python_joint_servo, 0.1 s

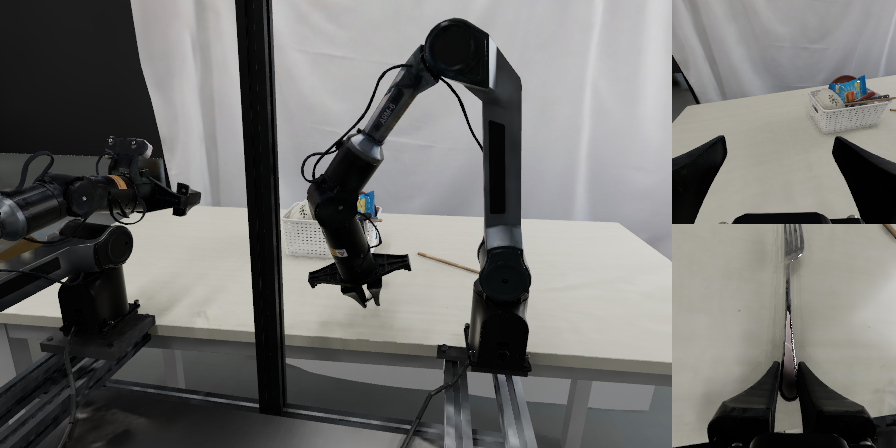R joints 86 99 -37 -35 50 108, 118 -112 41, 43 -23 -87, -1 -97 25, 16. L joints -11 -1 0 2 19 2, 182 262 194, 96 -18 -22, -20 -98 -9, 100. Camera -616 -167 413, 94 14 -31, 15 -99 0
right.servo_j([1.499, 1.727, -0.646, -0.611, 0.871, 1.881])
right.gripper.move(0.016)
left.servo_j([-0.193, -0.011, -0.002, 0.039, 0.323, 0.035])
left.gripper.move(0.100)

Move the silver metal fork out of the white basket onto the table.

right.servo_j([1.505, 1.760, -0.638, -0.634, 0.846, 1.918])
right.gripper.move(0.000)
